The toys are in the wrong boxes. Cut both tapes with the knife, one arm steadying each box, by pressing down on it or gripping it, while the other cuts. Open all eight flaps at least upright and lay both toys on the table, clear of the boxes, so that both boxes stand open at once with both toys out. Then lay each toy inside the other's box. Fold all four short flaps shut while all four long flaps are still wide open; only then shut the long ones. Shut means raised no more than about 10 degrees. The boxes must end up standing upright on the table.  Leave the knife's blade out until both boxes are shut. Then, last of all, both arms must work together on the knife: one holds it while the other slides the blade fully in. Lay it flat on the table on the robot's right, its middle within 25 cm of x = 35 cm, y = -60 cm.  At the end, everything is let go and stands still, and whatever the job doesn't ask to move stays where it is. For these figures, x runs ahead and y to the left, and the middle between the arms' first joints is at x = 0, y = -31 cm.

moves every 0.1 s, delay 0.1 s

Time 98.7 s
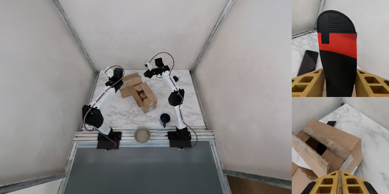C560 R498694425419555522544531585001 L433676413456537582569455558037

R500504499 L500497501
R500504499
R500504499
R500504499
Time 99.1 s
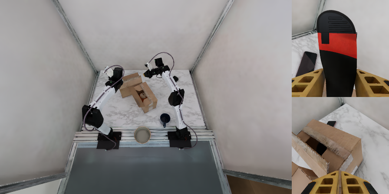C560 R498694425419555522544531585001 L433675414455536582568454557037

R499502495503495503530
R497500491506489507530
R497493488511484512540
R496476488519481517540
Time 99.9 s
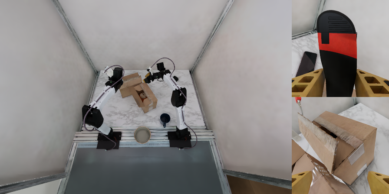C560 R499701418411545510526532591075 L433675414455536582568454557037

R474489496511492508500
R470493498509494506500
R464497498507494505500
R460503498505495504500
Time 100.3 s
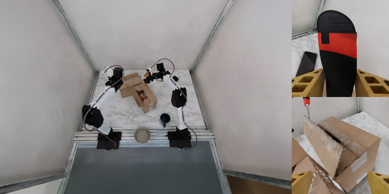C560 R496700418408539509521526594075 L433675414455536582568454557037

R468503497504496503500
R477503498503498502500
R485501498503499502500
R488500496
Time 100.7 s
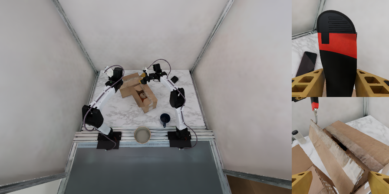C560 R489698415407537507517525595075 L433675414455536582568454557037

R491497490 L502499495
R494488486503499501500 L504497490
R496477483505499502500 L506496486
R498468482507499503500 L506495482
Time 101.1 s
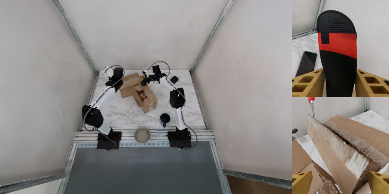C560 R489702413408539506518529594075 L434674413456536582568454557037

R499469481508499503500 L504497481
R499475481507499503500 L503501480
R499483480506498502500 L504506477497499500490
R499487480505498502500 L505511474496499501490
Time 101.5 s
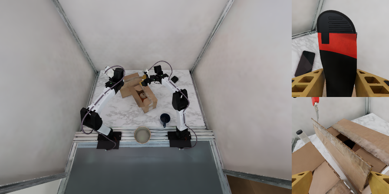C560 R491697408408538507518528594075 L437670409457534584568452554037

R498488482506498502500 L504516474495498501490
R498487482506498502500 L502521476494498502490
R497487484506498502500 L500523479494498503490
R497488483506498503500 L500525480493498503490
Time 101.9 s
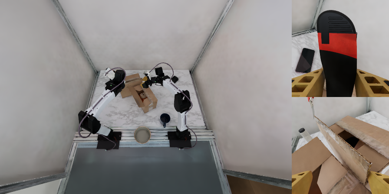C560 R493697403408539507519528594075 L440668403458533585568450553037

R495489487506498503500 L498522484494498503490
R494489491506497503500 L497520489495498503490
R494485499505497502500 L494512495495498503490
R495482503504497502500 L493505498495498503490
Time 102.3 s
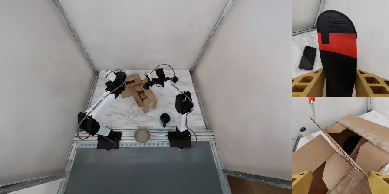C560 R495697400408539508519527594075 L441669400458533584568450554037

R495482504504497502500 L493504499495499503490
R499482504505497502500 L493500501496499502490
R503489502503497502500 L494502502496499502490
R504492500502497501500 L494505503495499502490
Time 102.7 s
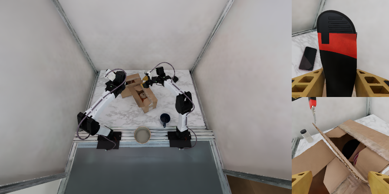C560 R494693401408538508519526595075 L441667400457533584568450554037

R505490501503497502500 L494506503494499503490
R506487502504496502500 L494509504494499503490
R506485502505496503500 L494511505493499503490
R506484501505496503500 L494514506493499503490
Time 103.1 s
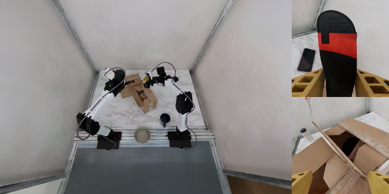C560 R497693401408539508520527594075 L440663400458532585567449553037

R504487500504496503500 L495515506493499503490
R502487499504496503500 L496518505493500503490
R499487499504496503500 L496519505493500503490
R498487499504496503500 L496519505493500503490
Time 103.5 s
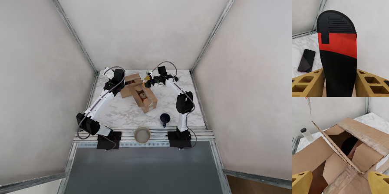C560 R498692402408539508520527594075 L440662400457532584567449554037

R498487499505496503500 L496519505493500503490
R498487500505496503500 L497519505493500503490
R498490500504497502500 L498517504493500503490
R499494500502498502500 L500513503495501502490
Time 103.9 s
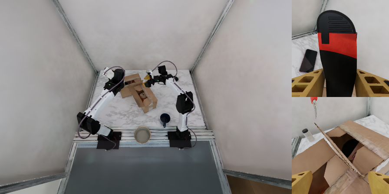C560 R498690402407537507517524596075 L439664401456534583567451556037

L501507501497501501490
R500503500
R500503500
R500504501
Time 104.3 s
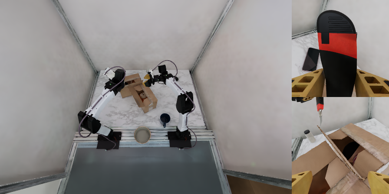C560 R498688402407535506515523596075 L439667402456536582568454557037

R500503501
R500503501
R500503501
R500503501
R500503501
R500503501
R500503501 L504497493497507503490
R500503500 L508495487493515505490
R500503501 L511497480490521508490
R500503501 L512497473490524509490
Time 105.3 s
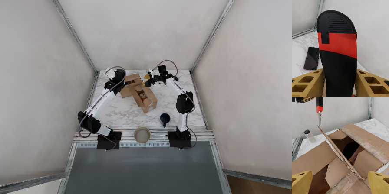C560 R498688402407535506515523596075 L440667401461539583573459554037

R500503501 L511502470490525510490
R500503501 L512511470489526511490
R500503500 L512519471488527512490
R500503500 L512523471488527512490
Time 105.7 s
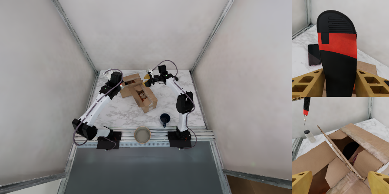C560 R498688402407535506515523596075 L443667393476544586587471539037

R500502500 L511524470489527512490
L512524470490527511490
L512525470490527511490
L512525470491527511490
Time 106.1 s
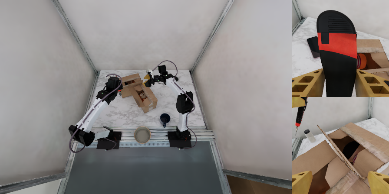C560 R498689401407536506515523596075 L445675385491553584597485519037

R504497497501506493500 L512526470491528511490
R508495493501511487500 L512527469491528511490
R509493487503516482500 L511527469492528511490
R510486480504519479500 L512528469492528510490
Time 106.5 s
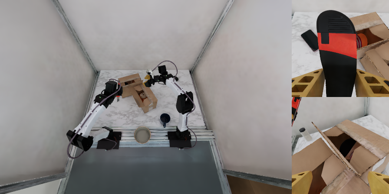C560 R500691403410541511522522595075 L447683377505562578600498496037

R506481473506519479496 L511530469492528510490
R504483471506520479500 L511530469492529510490
R504490466503522478492 L510532469492529510490
R506495463502524478494 L510533469492529510490
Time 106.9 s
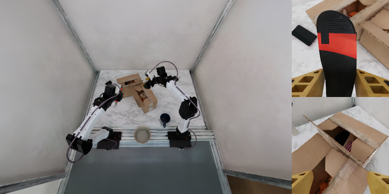C560 R500688396422556528540511591071 L449692369515570569595508471037

R506496458501525479492 L509533471492528510490
R509495455502525480494 L509532472493527509490
R512493465502521484500 L507525477495522506490
R514494466502521484492 L507524478495521505490
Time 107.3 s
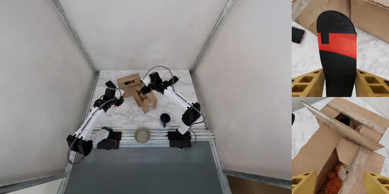C560 R496688382439569539555501584062 L450702362522579558584515448037

R515495465503521484493 L507524478495521505490
R514495463503520484500 L508524479495519504490
R514492458504519485492 L508526478494519504490
R518490459505520486492 L507527478493519504490
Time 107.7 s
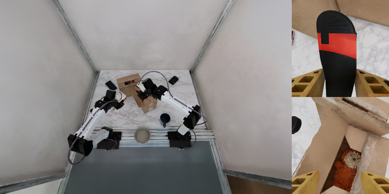C560 R495690371456577546564491576054 L451709358525583550573517434037

R518488458506520486495 L507528477493519504490
R517485457508519487500 L506530476492520504490
R516483459509519488500 L506532476491519504490
R514485461509519488500 L506533476490519504490
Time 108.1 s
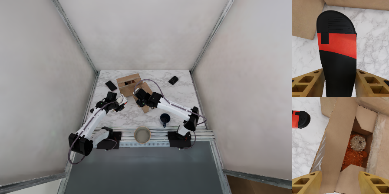C560 R494692355472581551570481569049 L451715354527587542560519422037

R516488476508516490500 L506525480492515502490
R514499479508515488500 L506526478491516503490
R512506477508514487500 L506529476491518503490
R508504476509512488500 L506531474490518503490
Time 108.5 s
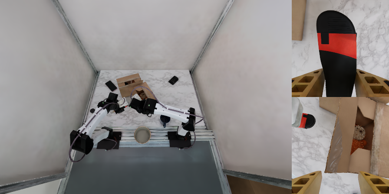C560 R494693345485581556575473560049 L451721351527590533547518414037

R508511477510511485500 L506536470488521504490
R514517486511513482500 L506538469488523505490
R518518502513514480500 L507540467487524505490
R519514511513512480500 L507538467487522505490
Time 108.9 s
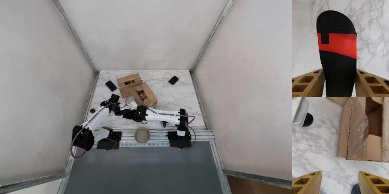C560 R492702337500581559576461552049 L451731345525595520531512406037

R520504516513509482500 L507530472490518503490
R517491513512505488500 L507525481494512500490
R514484510511503492500 L506522487497508498490
R512481508509501494500 L506520491498505498490
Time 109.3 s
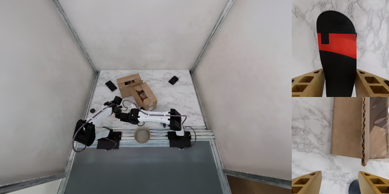C560 R494709338515577562574450545048 L451739340522597508516505401037

R511482507508501494500 L507518492498504497490
R511483506508500494500 L507516492498503497490
R511483506508500494500 L506515490497503497490
R510486505506500493500 L505515488496502498490
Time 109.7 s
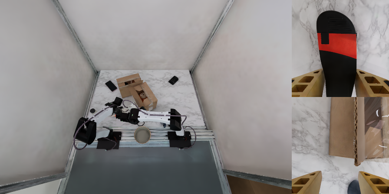C560 R494708339516575564575448542048 L452743341522597509514506401037

R509489503505500494500 L505515487496502498490
R507493502503500495500 L504513486495502498490
R506499500501499496500 L504510486495502498490
R503501500 L505508487496502498490
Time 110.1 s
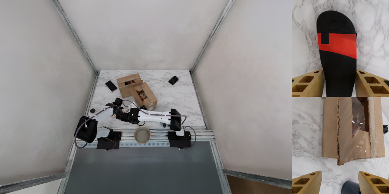C560 R496704340519571568573444539048 L452746341522597509514506401037

R501502499 L505507487496502498490
R500503499 L504507486496502498490
R500503499 L504507485495502498490
R500503499 L504505487496502498490
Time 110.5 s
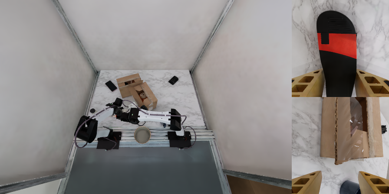C560 R497704341519571568572443539048 L452747340522597508513505401037

R500503499 L504502492497501498490
R500502499 L502501495
R500502499 L501501496
R500502500 L500501497
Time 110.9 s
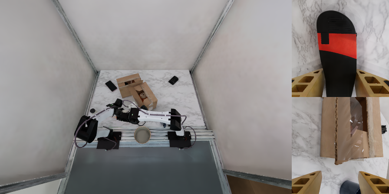C560 R497704341520571568572443539048 L453747338523597506512503401037

R500502500 L500501497
L499501498
L499501498
hold
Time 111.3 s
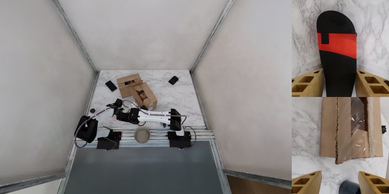C560 R497704340520571568571442540048 L453747338524597506511503401037

hold
L499500499500500500523
L500500499500500500523
L500500500500500500521
L500500500
hold
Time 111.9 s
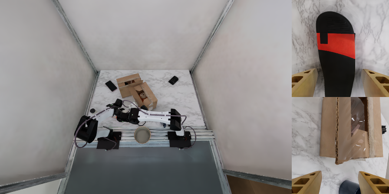C560 R497704340520571568571442540048 L453748338525597505511502401058

hold
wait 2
L499486498499500501500
L498472496
L496462507499498501500
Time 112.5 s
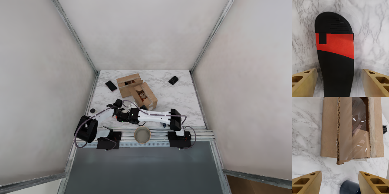C560 R497705340519571568571443540048 L453747337524597504511501401058

L495454523503496501500
L494460528503495501500
L490463528502494502495
L488465527501494503495
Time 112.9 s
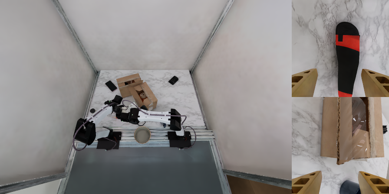C560 R497705340519571568571443540048 L453736342525597507514504401057

L487462531502494503500
L489470524502496503500
L489469522502497504494
L490466521502497505494
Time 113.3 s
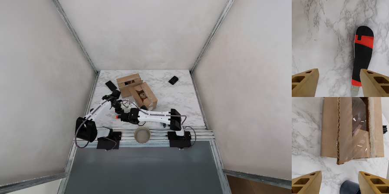C560 R497705340519571568571443540048 L452727350525596511519506402053

L490458526504496505500
L489466522504496505500
L489467519504495505494
L489466518503494506494
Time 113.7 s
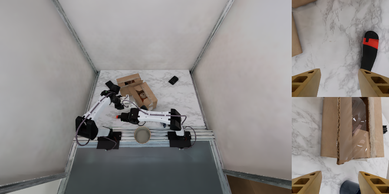C560 R497705340519571568571443540048 L453717356525596515520510403048

L491457524505493506500
L491464521505494505500
R498501506 L492465520505494505495
R495502512500501500500 L492466519504493506495
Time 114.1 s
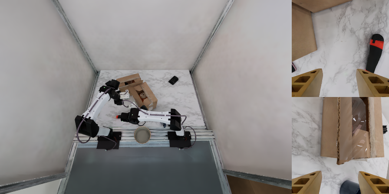C560 R497705340519571568571443540048 L453707362523595520523514404043

R492503516 L493458525506493505500
R492502516 L493465520506494505500
R489502518 L494468522507494505500
R487500519 L493469525506494505500
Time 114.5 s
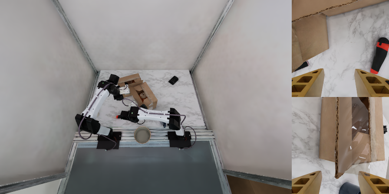C560 R496706343521571567571442540048 L453697368521594526527519406039

R487499522 L495465532508493505500
R489499519 L494470527508494504500
R489499518 L491482526507494504500
R488499516 L490492526505494505500
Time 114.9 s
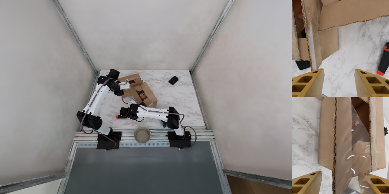C560 R495706348521571567571442540048 L454689375520593531530524408039

R488499517 L489496530505493505500
R489500516 L489495531506493504500
R490499515 L489492529508494504500
R490499513 L489488529510494503500
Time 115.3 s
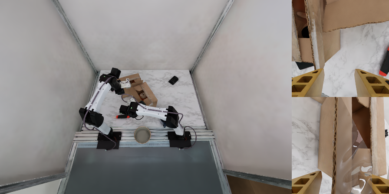C560 R493707352521572567571442540048 L454692379517594529531523408039

R491498510502500502500 L489487527510494503500
R495496509502500502466 L489486524509495502500
R497494509502501502466 L489486522508495502500
R498494509502501502482 L489486520508495502500
